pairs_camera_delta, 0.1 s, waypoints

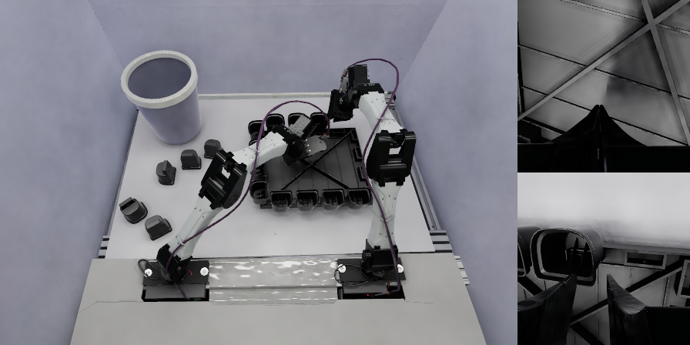R 280 -213 1097, -25 -3 97, 96 11 25, 30. L 123 -54 1084, 31 15 94, 26 94 -24, 0. Camera 960, -1 -49 -87

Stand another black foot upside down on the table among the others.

R: position x=-8 y=+2 z=+31 rotation rx=+1.1 ry=+0.2 rz=+0.3 grip=+1 | L: position x=-5 y=+26 z=+26 rotation rx=-0.3 ry=-0.2 rz=+0.1
